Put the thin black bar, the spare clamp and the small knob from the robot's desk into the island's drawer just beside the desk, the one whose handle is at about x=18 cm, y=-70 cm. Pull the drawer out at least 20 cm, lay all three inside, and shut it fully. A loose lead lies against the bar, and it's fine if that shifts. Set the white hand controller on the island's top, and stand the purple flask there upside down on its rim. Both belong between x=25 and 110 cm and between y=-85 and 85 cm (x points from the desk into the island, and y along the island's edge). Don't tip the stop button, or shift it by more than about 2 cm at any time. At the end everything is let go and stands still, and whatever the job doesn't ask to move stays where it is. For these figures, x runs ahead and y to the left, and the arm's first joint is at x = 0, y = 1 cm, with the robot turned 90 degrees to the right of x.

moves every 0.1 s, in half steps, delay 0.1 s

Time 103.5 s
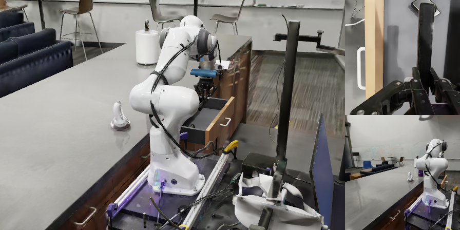C524 R548698741495598483407502538018e518593643

R497592545496500507490
R496590528497500505490
R494590515497500505490
R493584512
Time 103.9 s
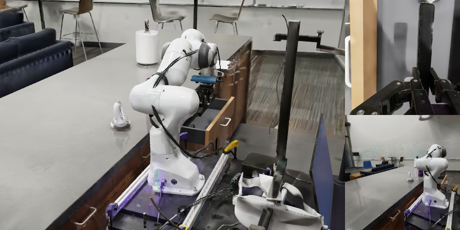C524 R549710746494598481407502537018e519608649

R493572512
R493564512
R493554512
R493548512
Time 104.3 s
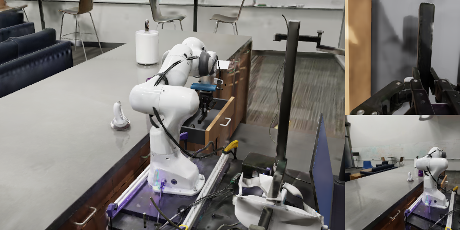C524 R549720746494598479407502537018e520617651

R494544510
R494542510
R492532509
R492522509
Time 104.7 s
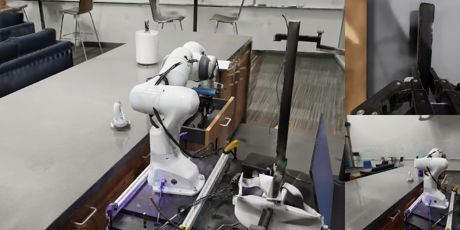C524 R549726746494598479407502537018e520621651

R492512509502500504518
R493508508502500504518
R492506507501500505518
R493508505501500505511
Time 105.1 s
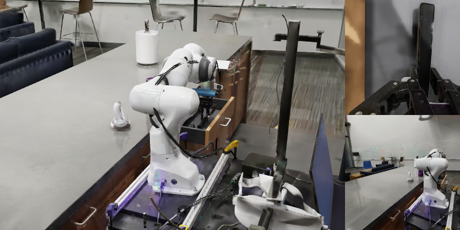C524 R549727747494598480407502537029e520623651

R491508504
R492510502
R490510501
R490510501
R490510501
R490510501
R490510501
R490510501
R490474501
R493438500
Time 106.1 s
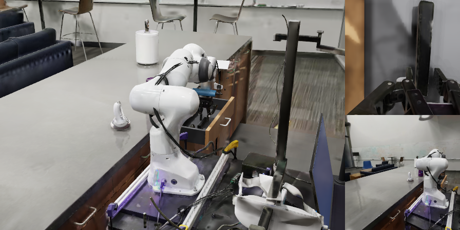C524 R549727748494598480407502537036e520623651

R492390493
R491354483
R486342448499502506500
R479348412500500504500
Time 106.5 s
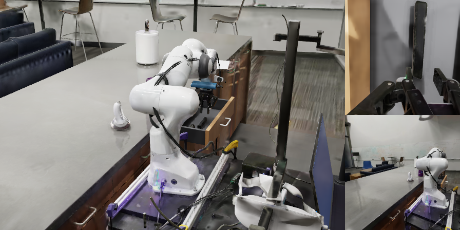C524 R550714751495598483407502537036e519616650

R477396408497500505500
R470432391
R467462380500500504500
R468476371
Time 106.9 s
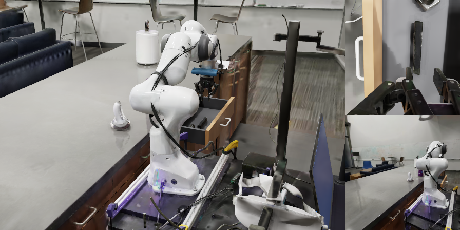C524 R549696744495599484408502538036e518596644

R472480385
R473474383502498504500
R474468381505496503500
R473466374506496501500
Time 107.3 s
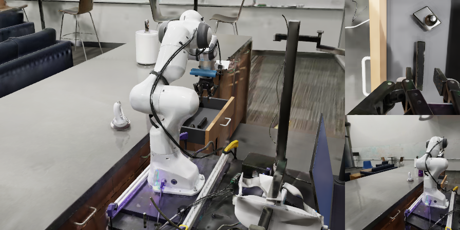C524 R547694732495599485408502539036e516582637

R474470388506496501500
R476468385506494501500
R476468380506494501500
R478468374506494501500
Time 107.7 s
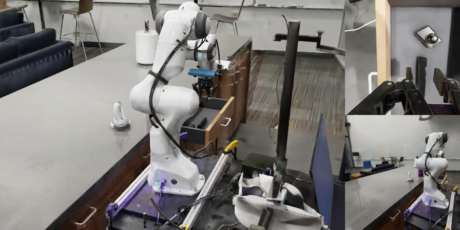C524 R545690721496599487408501540036e514570627

R482474391506494501500
R482472391506494501500
R481470388507494500500
R481468381507494500500
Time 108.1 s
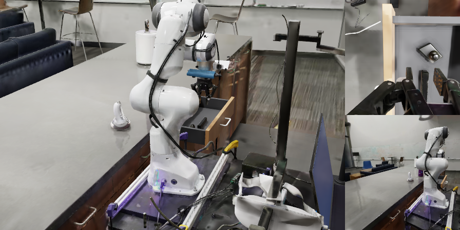C524 R543687709497599489408501540036e511562617

R485474394507494500500
R484472392507494500500
R486470388507494500500
R485470381510494499500
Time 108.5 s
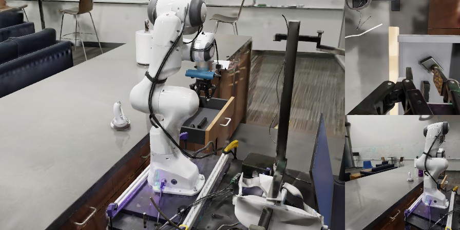C524 R541683697497600491408501540036e508555606

R487474398508494498500
R486472395508494498500
R485472394508494498500
R485474394507494500500
